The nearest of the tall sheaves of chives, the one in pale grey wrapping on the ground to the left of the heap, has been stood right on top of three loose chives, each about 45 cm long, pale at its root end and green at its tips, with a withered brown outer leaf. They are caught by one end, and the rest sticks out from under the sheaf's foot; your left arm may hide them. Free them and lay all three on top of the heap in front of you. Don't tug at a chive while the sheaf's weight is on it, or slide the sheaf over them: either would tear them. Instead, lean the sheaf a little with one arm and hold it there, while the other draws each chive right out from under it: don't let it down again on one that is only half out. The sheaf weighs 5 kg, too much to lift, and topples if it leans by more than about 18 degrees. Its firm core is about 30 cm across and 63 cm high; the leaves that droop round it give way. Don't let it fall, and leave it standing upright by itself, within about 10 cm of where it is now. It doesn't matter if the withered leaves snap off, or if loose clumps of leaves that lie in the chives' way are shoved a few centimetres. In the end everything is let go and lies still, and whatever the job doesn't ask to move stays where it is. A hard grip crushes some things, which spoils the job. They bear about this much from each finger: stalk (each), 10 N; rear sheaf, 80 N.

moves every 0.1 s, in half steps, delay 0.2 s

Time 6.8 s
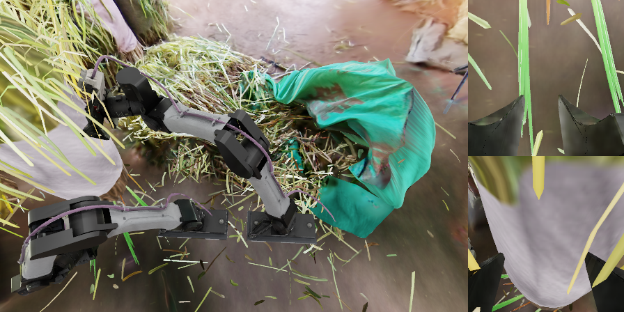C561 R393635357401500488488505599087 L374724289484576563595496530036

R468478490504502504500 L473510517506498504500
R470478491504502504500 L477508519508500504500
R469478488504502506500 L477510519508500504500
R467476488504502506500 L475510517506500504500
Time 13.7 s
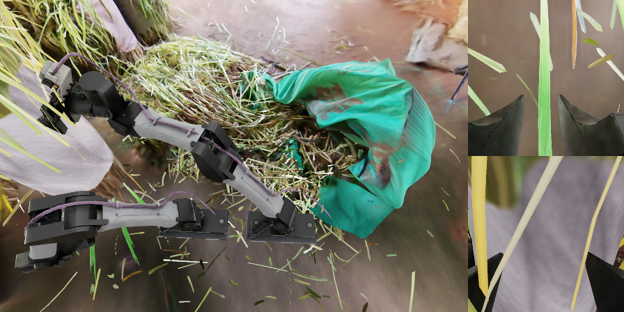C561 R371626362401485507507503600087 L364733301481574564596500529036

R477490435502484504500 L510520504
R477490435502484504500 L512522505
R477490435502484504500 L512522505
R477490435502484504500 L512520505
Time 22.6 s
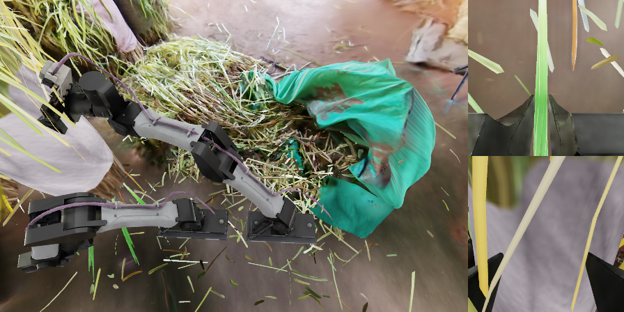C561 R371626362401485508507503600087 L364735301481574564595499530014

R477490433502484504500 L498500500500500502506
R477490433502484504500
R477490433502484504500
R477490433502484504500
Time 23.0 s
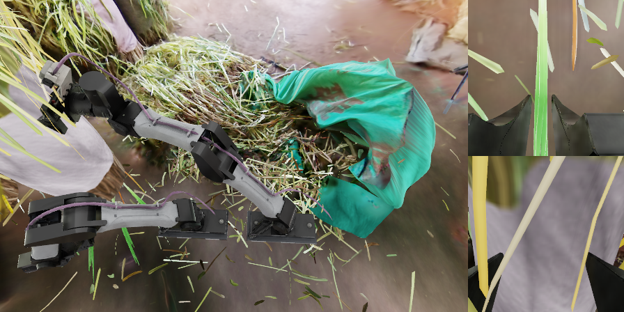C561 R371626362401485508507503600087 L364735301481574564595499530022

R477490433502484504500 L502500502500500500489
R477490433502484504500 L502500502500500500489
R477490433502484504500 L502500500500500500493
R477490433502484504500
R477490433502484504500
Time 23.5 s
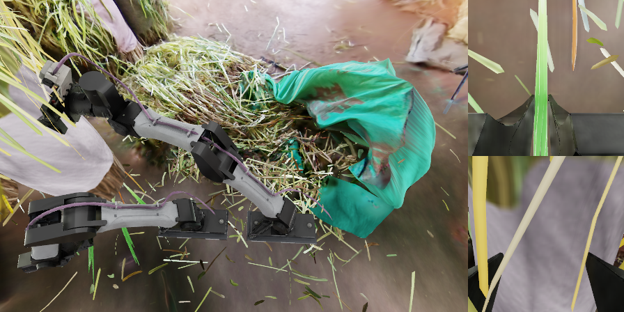C561 R371626362401485508507503600087 L364735301480574564595499530014

R477490433502484504500
R477490433502484504500
R477490433502484504500
R477490435502484504500
R477490433502484504500
R477490433502484504500
R477490433502484504500
R477490433502484504500
R477490433502484504500
R477490433502484504500 L502498498
R477490433502484504500 L504498492
R477490433502484504500 L505498488
R477490433502484504500 L505498484
R477490435502484504500 L505498484
R477490433502484504500 L505498480
R477490433502484504500 L505498476
R477490433502484504500 L503498472
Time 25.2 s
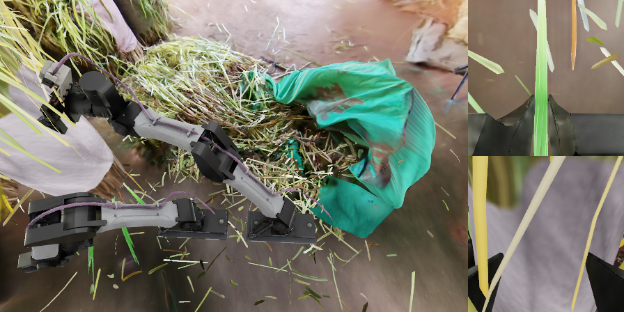C561 R371626362401485508507503600087 L364735301481574564596500529014

R477490433502484504500 L501498474
R477490433502484504500 L499498478
R477492435502484504500 L497498486
R477490433502484504500 L497498488
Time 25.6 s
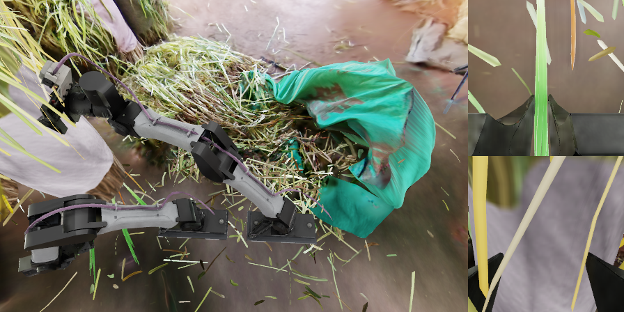C561 R371626362401485508507503600087 L365735299481574564596499529014

R477490433502484504500 L497498488
R477490433502484504500 L497498488
R477490433502484504500 L495498488
R477490435502484504500 L494498492
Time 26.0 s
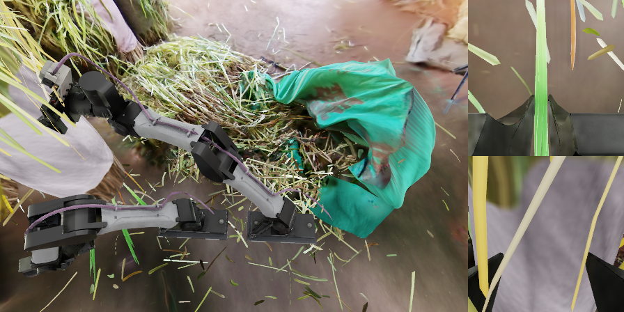C561 R371626362401485508507503600087 L366735298481574564596499529014

R477490433502484504500 L492498496
R477490433502484504500 L492498498
R477490433502484504500 L492498498
R477490433502484504500 L494498498
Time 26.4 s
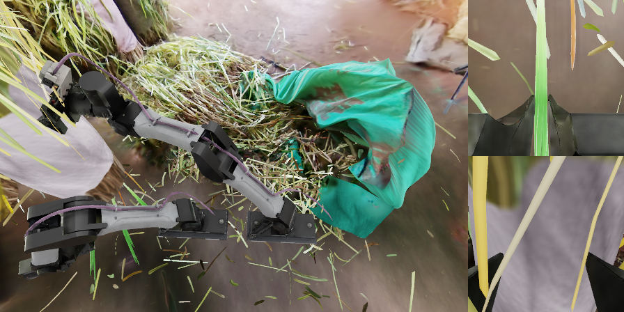C561 R371626362401485508507503600087 L366735297481574564596499529014

R477490433502484504500
R477490435502484504500
R477490435502484504500
R477490433502484504500
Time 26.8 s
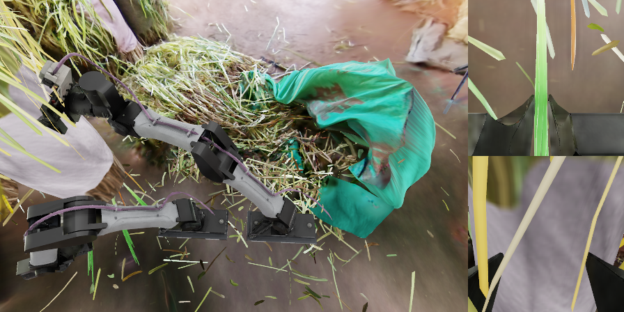C561 R371626362401485508507503600087 L365734297480574564596500529014

R477490433502484504500
R477490435502484504500
R477490435502484504500
R477490433502484504500
R477490433502484504500
R477490433502484504500
R477490435502484504500
R477490435502484504500
R477490433502484504500
R477490433502484504500 L504502494
R477490435502484504500 L507502488502498498500
R477490433502484504500 L516502469502494498500
R477490433502484504500 L520502451502492498500
R477490435502484504500 L529502435502492498500
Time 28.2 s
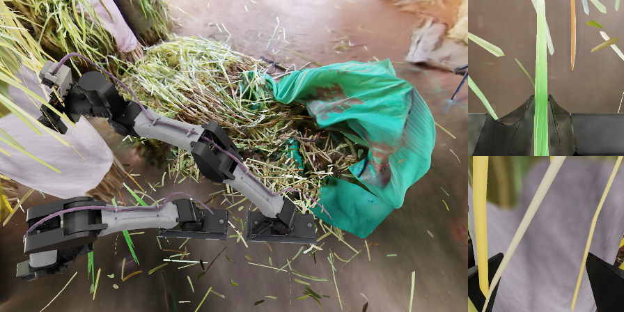C561 R371626362401485508507503600087 L365734296480574564595499530014

R477490435502484504500 L532502427500494500500
R477490433502484504500 L521502445
R477490433502484504500 L523504445498498504500
R477490433502484504500 L527504441498496502500
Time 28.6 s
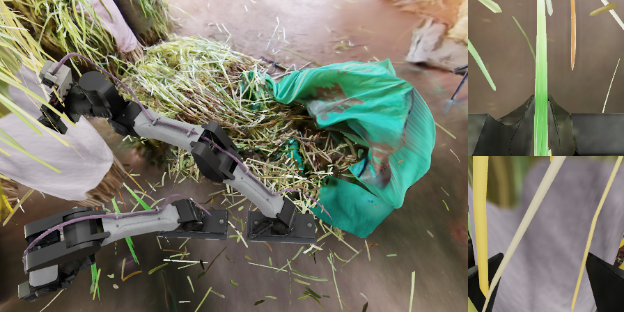C561 R371626362401485508507503600087 L370734284477574564593497537014

R477492435502484504500 L524504449
R477490433502484504500 L523504441498492502500
R477490433502484504500 L521504445498492502500
R477490435502484504500 L523504447500492500500
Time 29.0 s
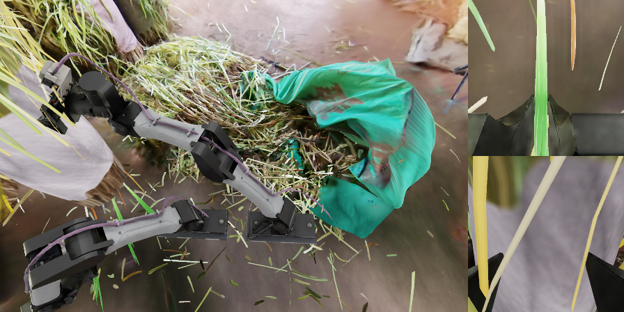C561 R371626362401485508507503600087 L374733274474574562591498541014

R477490435502484504500 L520504453500492500500
R477490433502484504500 L514504463498494500500
R477490433502484504500 L511504473
R477490435502484504500 L509504478498496500500
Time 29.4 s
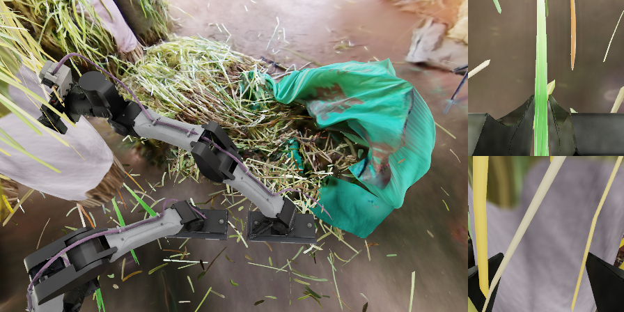C561 R371626362401485508507503600087 L377733266470573561588498547014

R477490435502484504500 L507506482
R477490433502484504500 L509506484
R477490433502484504500 L507506484500498500500
R477490435502484504500 L507504484500496498500
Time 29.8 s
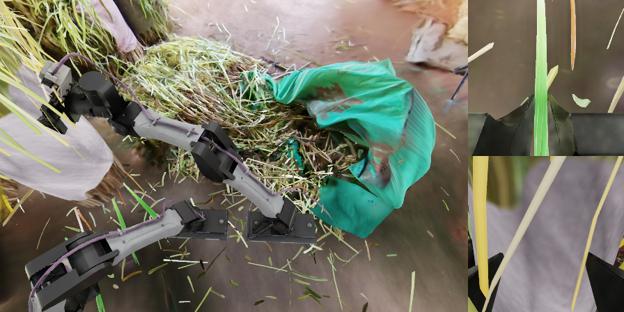C561 R371626362401485508507503600087 L378732262468574560587498549014

R477492435502484504500 L507506484
R477490433502484504500 L504504490
R477490435502484504500 L504506496
R477490435502484504500 L504506502
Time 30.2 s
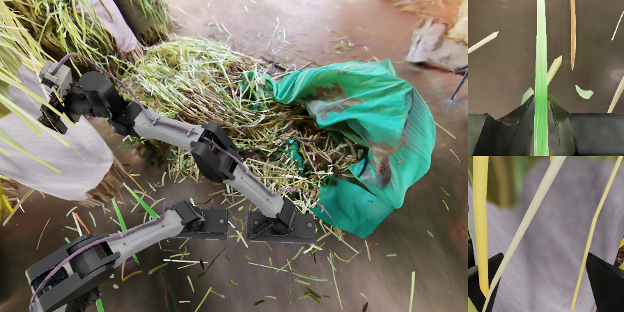C561 R371626362401485508507503600087 L379732259466574559586498551014

R477490433502484504500 L504506502
R477490435502484504500 L504506502
R477490435502484504500 L504506502
R477490433502484504500 L504506502
R477490435502484504500 L502504502
R477490435502484504500
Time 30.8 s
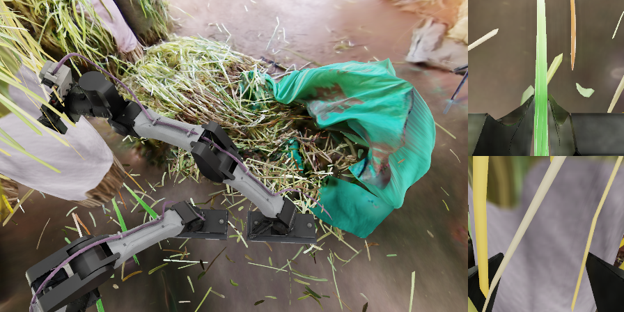C561 R371626362401485508507503600087 L379733258467574559586498551014

R477490433502484504500
R477490433502484504500
R477490433502484504500 L500506502
R477490435502484504500 L500512502
R477490435502484504500 L500512502500500500514
R477490433502484504500 L498508500500500502514
R477490433502484504500 L498502500498500502510
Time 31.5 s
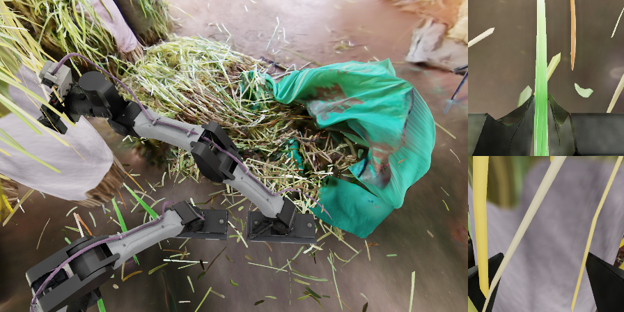C561 R371626362401485508507503600087 L380734259468574559586497551016

R477490433502484504500
R477490435502484504500
R477490435502484504500
R477490435502484504500 L502488504
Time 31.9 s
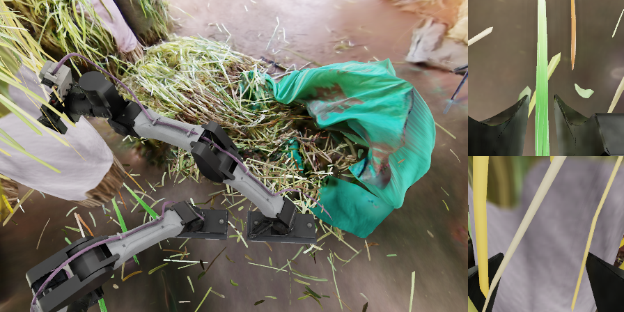C561 R371626362401485508507503600087 L380734259467574559586497551027

R477490433502484504500 L504476506
R477490435502484504500 L509462524500498500509
R477490435502484504500 L512448543500498500509
R477490435502484504500 L513446559498496502505
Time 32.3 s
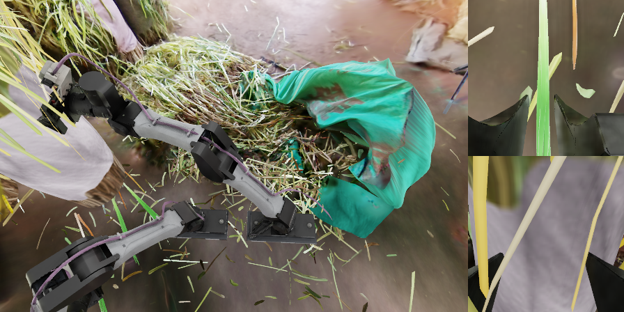C561 R371626362401485508507503600087 L381734260468574559586496551030

R477490433502484504500 L509450572496496506500
R477490435502484504500 L510462577
R477490435502484504500 L518470581504494498500
R477490435502484504500 L518472583504492498500
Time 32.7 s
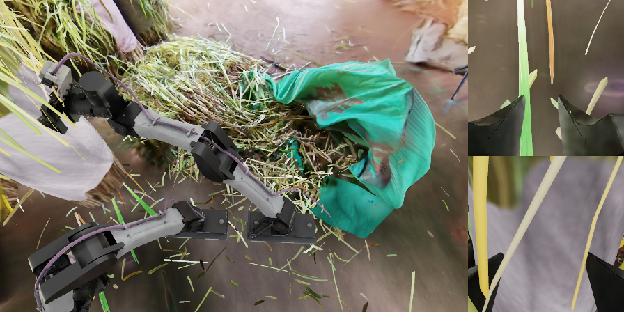C561 R371626362401485508507503600087 L384731268467575558586498551035

R477490435502484504500 L518472587504492500500
R477490435502484504500 L518470591504492500500
R477490433502484504500 L520470593506492500500
R477490433502484504500 L522472593506492498500
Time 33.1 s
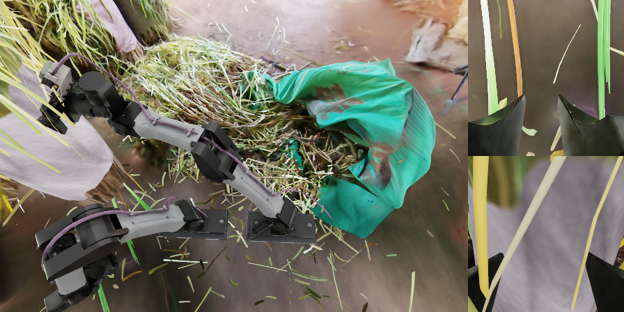C561 R371626362401485508507503600087 L389730282467575557586499552035

R477490435502484504500 L522476593506490498500
R477490435502484504500 L520478591506490498500
R477490435502484504500 L520480579506490496500
R477490435502484504500 L513490567506490494500
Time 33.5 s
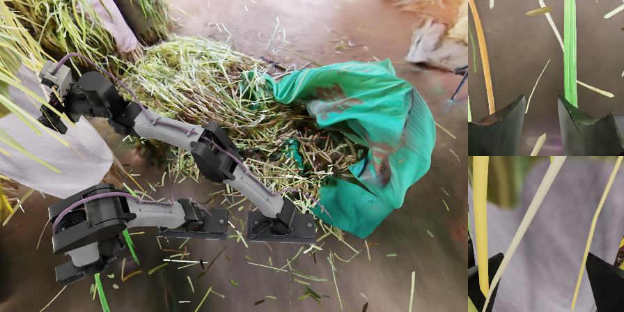C561 R371626362401485508507503600087 L392729295465575556585501552035

R477492433502484504500 L503496554504490496500
R477490433502484504500 L500500546504492496500
R477490433502484504500 L502498536502492494500
R477490435502484504500 L501502526502492494500
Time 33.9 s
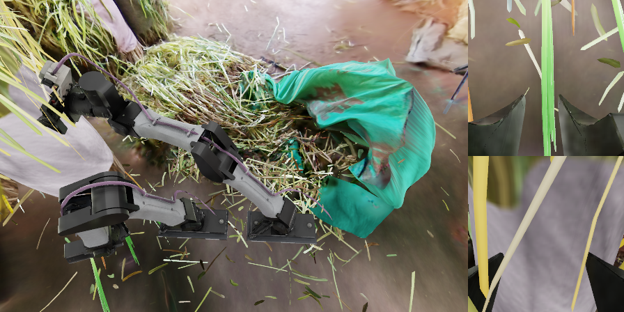C561 R371626362401485508507503600087 L393729305464574557585500553035

R477490435502484504500 L499504522502494496500
R477490435502484504500 L499508518502496496500
R477490433502484504500 L505512520502496494500
R477490435502484504500 L507516520502496492500
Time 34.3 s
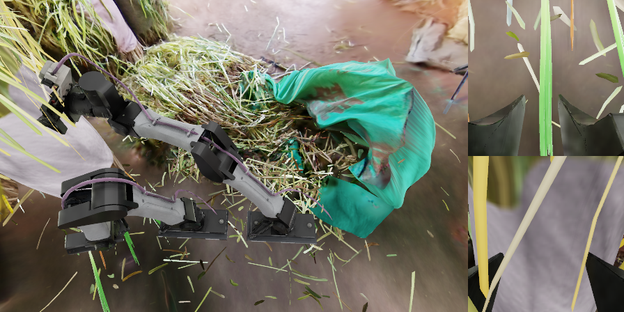C561 R371626362401485508507503600087 L391729309463574556584501555035

R477490435502484504500 L507512516500498494500
R477490433502484504500 L507512514500498494500
R477490433502484504500 L505512512
R477492433502484504500 L508510510500498494500
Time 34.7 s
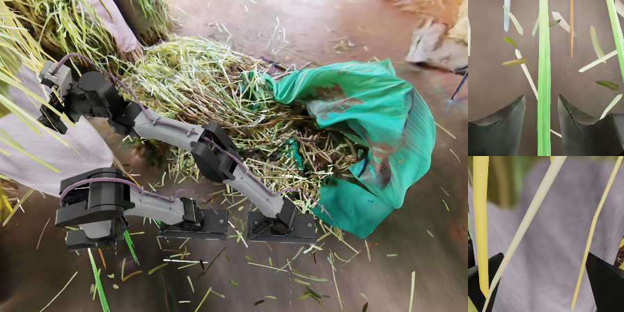C561 R371626362401485508507503600087 L390731311463574556584500555035

R477490435502484504500 L510506508502498494500
R477492435502484504500 L508504508
R477490435502484504500 L506502508
R477490433502484504500 L506502508
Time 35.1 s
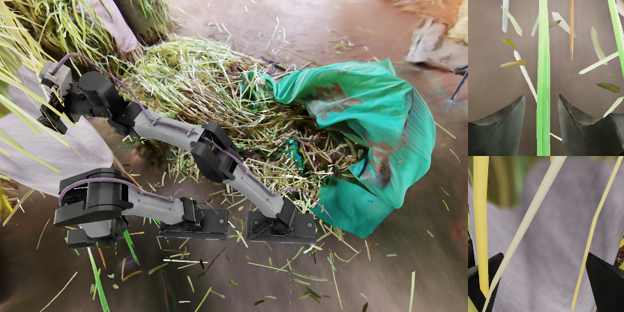C561 R371626362401485508507503600087 L390732311463574556583499555035

R477490435502484504500 L506500508
R477490435502484504500 L506500506
R477490435502484504500 L504500504
R477490435502484504500 L504500502
R477490433502484504500 L504500502
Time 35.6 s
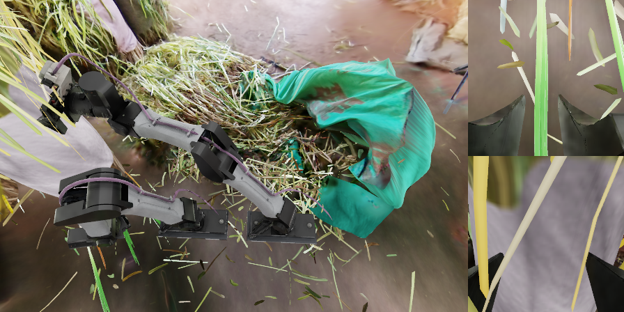C561 R371626362401485508507503600087 L391732312464574556583498556035

R477490435502484504500
R477492435502484504500
R477490435502484504500
R477490435502484504500
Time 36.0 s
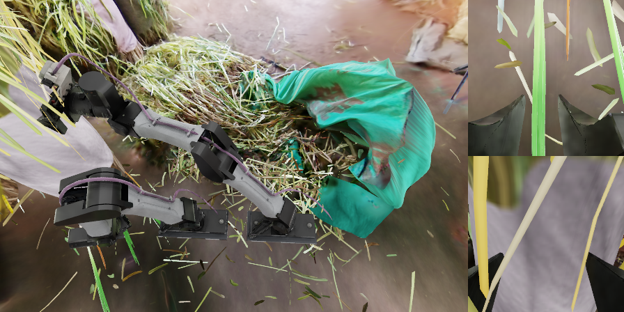C561 R371626362401485508507503600087 L391732312464574556583497556035

R477490433502484504500 L498510500
R477490433502484504500 L496520498
R477490435502484504500 L498524498
R477492433502484504500 L500524498
R477490435502484504500 L494512498498500502476
R477490435502484504500 L496510498498500500476
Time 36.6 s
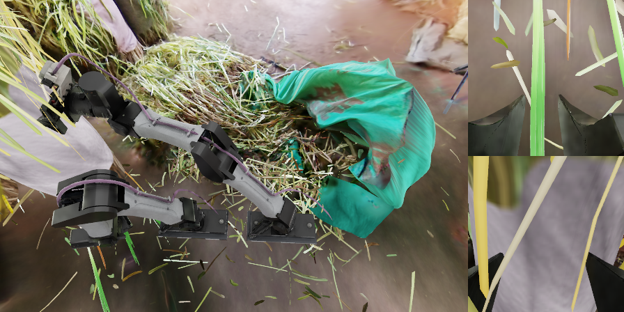C561 R371626362401485508508503600087 L391735312464574556583497556035

R477490435502484504500 L500510498500500498486
R477492433502484504500 L502508498
R477490435502484504500 L502508498
R477490435502484504500 L502508498
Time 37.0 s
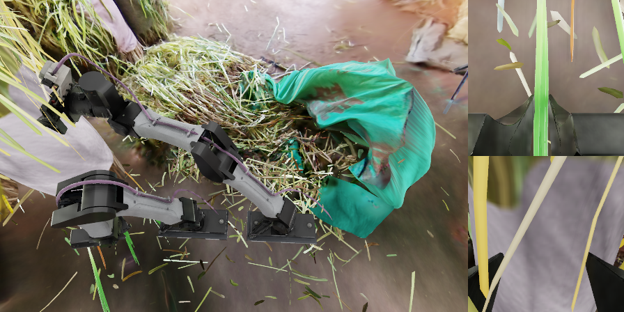C561 R371626362401485508508503600087 L390735312463574556583499556014

R477490435502484504500 L504508492
R477490435502484504500 L507506484
R477490435502484504500 L514502467
R477490435502484504500 L518498453
R477490435502484504500 L523496433
R477490435502484504500 L520496419494498504500
R477490435502484504500 L516496409490498508500
R477490435502484504500 L511496404488500509500
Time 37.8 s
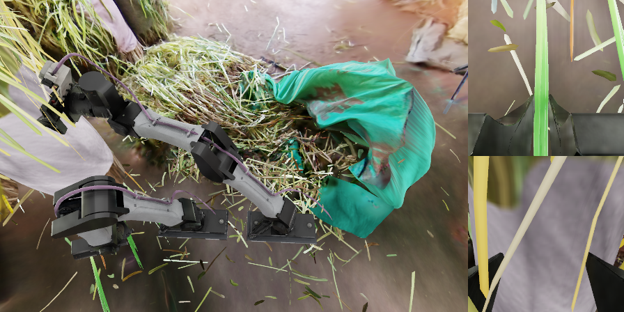C561 R371626362401485508508503600087 L395735307466573560582493556014

R477490435502484504500 L507496400487502511500
R477490435502484504500 L503494400487504513500
R477490435502484504500 L501494398489504514500
R477490435502484504500 L503494396489504514500
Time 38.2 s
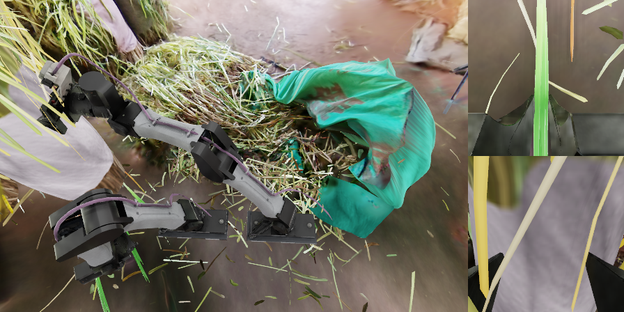C561 R371626362401485508508503600087 L400735295465574558580491560014

R477490435502484504500 L501494396489504514500
R477490435502484504500 L501494402489506516500
R477490435502484504500 L496494418489506514500
R477490435502484504500 L495494430489506514500
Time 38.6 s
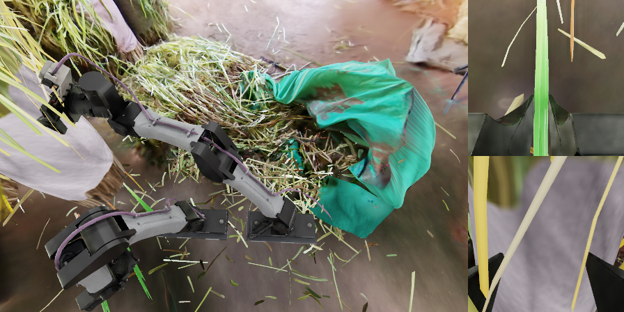C561 R371626362401485508508503600087 L404735279464574557578491562014

R477490435502484504500 L495494440491506512500
R477490435502484504500 L497494446492504510500
R477490435502484504500 L496494452492502510500
R477490435502484504500 L496492458494502508500
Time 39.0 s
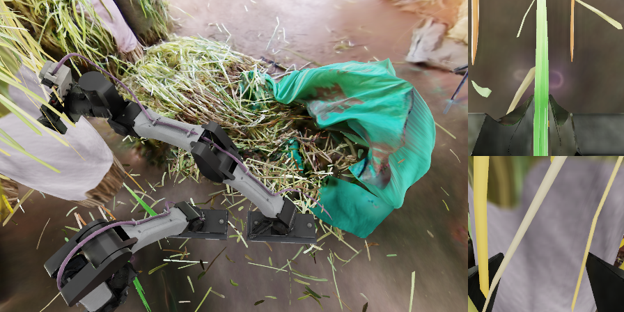C561 R371626362401485508508503600087 L405735272462574556579494561014

R477490435502484504500 L498492462496500506500
R477490435502484504500 L496494462494500506500
R477490435502484504500 L496494462494500506500
R477490435502484504500 L498494462496500506500
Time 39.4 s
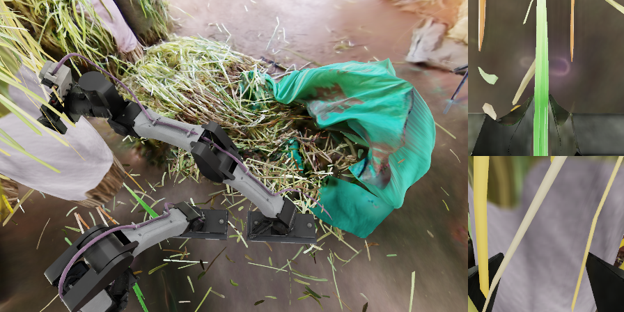C561 R371626362401485508508503600087 L405735269462574556579495561014

R477490435502484504500 L498494466496500506500
R477490435502484504500 L495494472494500506500
R477490435502484504500 L493492478494502506500
R477490435502484504500 L493492480496502506500
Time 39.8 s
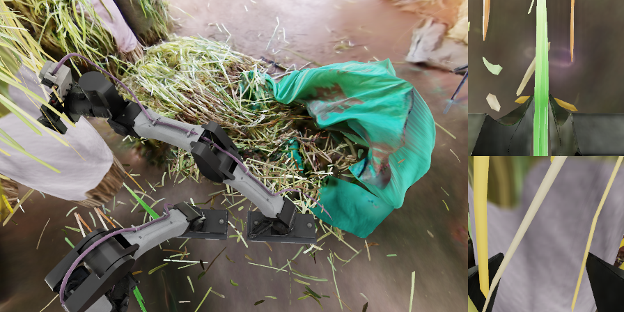C561 R371626362401485508508503600087 L406735266462574556579495561014

R477490435502484504500 L493492480496500506500
R477490435502484504500 L493492480496500506500
R477490435502484504500 L495494484
R477492435502484504500 L497496488
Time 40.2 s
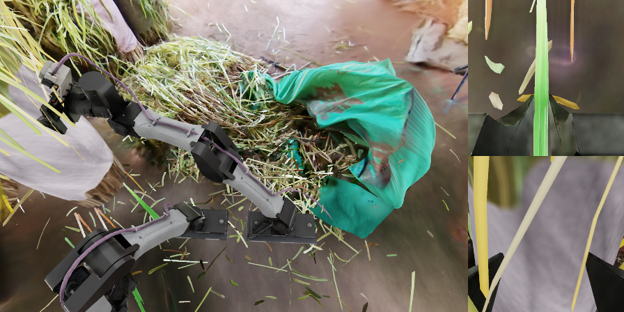C561 R371626362401485508508503600087 L405734265461574555579496561014

R477490435502484504500 L498496494
R477490435502484504500 L498496498
R477490435502484504500
R477492435502484504500
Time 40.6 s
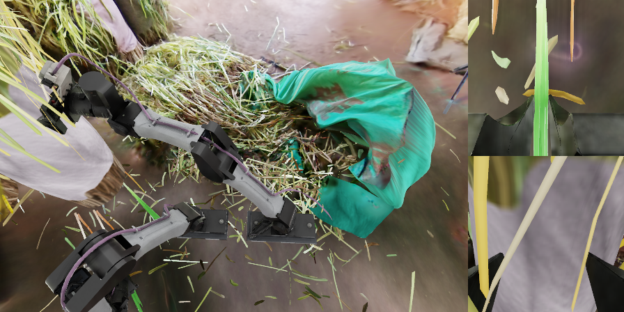C561 R371626362401485508508503600087 L405734264460574554579498561014

R477490435502484504500
R477492435502484504500 L498500500500500500514
R477490435502484504500 L498502500500500500514
R477490435502484504500 L500490502500500500509
R477490435502484504500 L500478506
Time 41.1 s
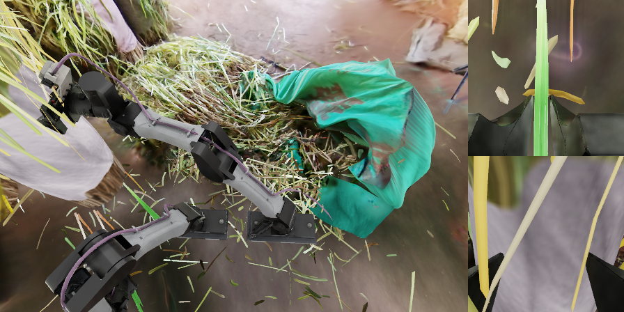C561 R371626362401485508508503600087 L405734264460574554579498561023

R477490435502484504500 L501464528500498502508
R477492435502484504500 L498450546496494504508
R477490435502484504500 L501458572498492502505
R477490435502484504500 L501472594502490498500
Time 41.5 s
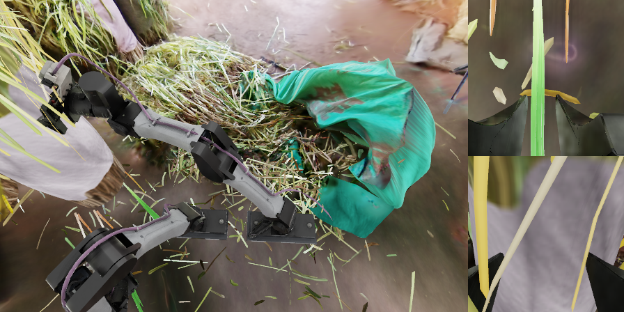C561 R371626362401485508508503600087 L406732265460574554579498561032

R477490435502484504500 L507488598508488496500
R477490435502484504500 L513490603510486494500
R477490435502484504500 L511490601508484494500
R477492435502484504500 L510490589510486492500
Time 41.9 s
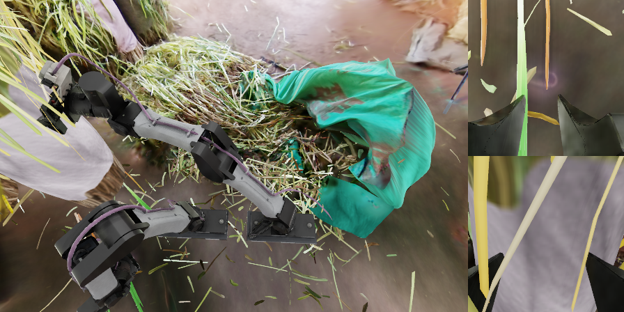C561 R371626362401485508508503600087 L406728277457575551578502563035

R477490435502484504500 L514492591510484492500
R477490435502484504500 L514494593510484492500
R477490435502484504500 L519494601510484490500
R477490435502484504500 L522496593511484488500
